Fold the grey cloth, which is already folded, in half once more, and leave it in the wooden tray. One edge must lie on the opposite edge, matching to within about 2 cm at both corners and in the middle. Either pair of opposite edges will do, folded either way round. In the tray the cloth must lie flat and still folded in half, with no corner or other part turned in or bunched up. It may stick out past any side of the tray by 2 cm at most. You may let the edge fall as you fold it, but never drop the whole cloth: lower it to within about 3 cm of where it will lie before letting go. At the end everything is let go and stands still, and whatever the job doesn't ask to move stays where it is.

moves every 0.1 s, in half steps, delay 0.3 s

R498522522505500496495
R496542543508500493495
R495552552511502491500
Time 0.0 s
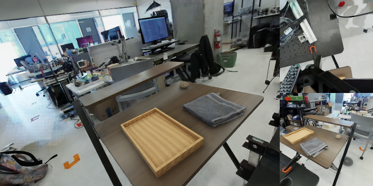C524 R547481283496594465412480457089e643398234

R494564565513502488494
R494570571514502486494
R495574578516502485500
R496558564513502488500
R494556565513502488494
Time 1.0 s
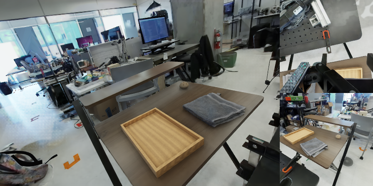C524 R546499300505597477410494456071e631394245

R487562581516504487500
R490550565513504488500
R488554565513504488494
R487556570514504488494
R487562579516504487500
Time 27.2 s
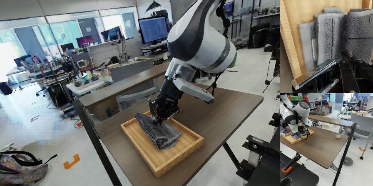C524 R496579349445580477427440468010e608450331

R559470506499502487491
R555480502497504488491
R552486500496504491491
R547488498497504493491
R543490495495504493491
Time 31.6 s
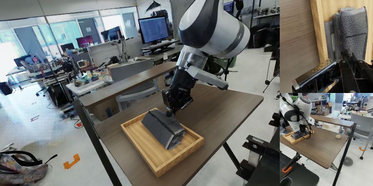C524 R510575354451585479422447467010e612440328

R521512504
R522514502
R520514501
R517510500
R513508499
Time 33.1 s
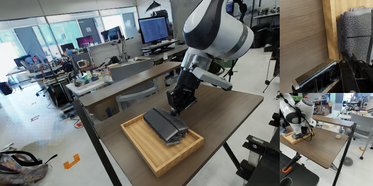C524 R514577356451585480422447467010e615441329

hold
hold
hold
hold
hold
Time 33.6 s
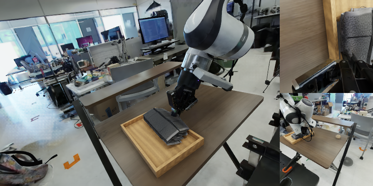C524 R515577356451585479422447467010e615441329

R501498502500500500519
R501496502500500500519
R503496501500500500528
R503494501500500500519
R510474503502494495520
R517454506505486491511
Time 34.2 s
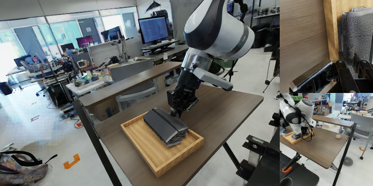C524 R515578356451585479422447467023e615441329

R523422499508482482523
R532398494509480475516
R531374476514486466531
R527360461519494458523
R524366452519498458526
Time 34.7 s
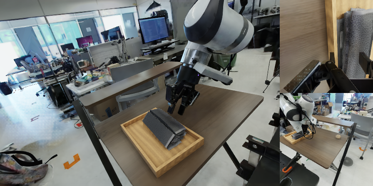C524 R516574357453586479423449462047e615438328

R521374451520500459517
R518412465515502472509
R518448482510504483500
R519480492503504490500
R514498498500504494500
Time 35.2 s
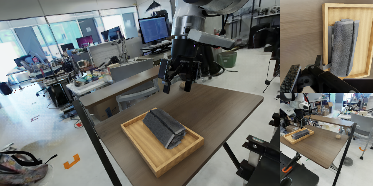C524 R518553352472595484418468453088e608416310

R506504498
R497500497
R491498495
R490496496
R491496499
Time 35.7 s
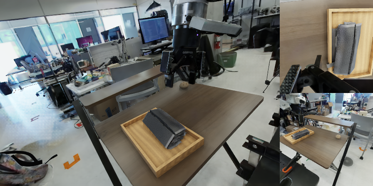C524 R522547351478597489415476453089e607410302

R495494504
R498496505
R500496506
hold
hold
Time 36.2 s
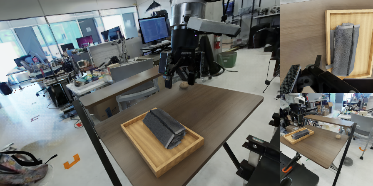C524 R521547349479597489415476453089e606410301

hold
hold
hold
hold
hold
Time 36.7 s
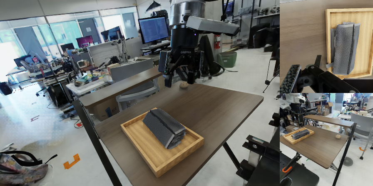C524 R521547350479597489415476453089e606410301

hold
hold
hold
hold
hold
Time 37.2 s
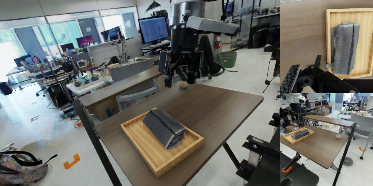C524 R521547350479597489415476453089e606410301

hold
hold
hold
hold
hold
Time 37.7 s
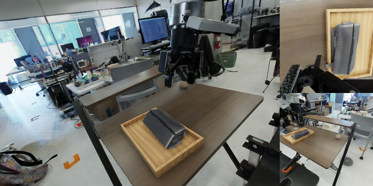C524 R521547350479597489415476453089e606410301

done
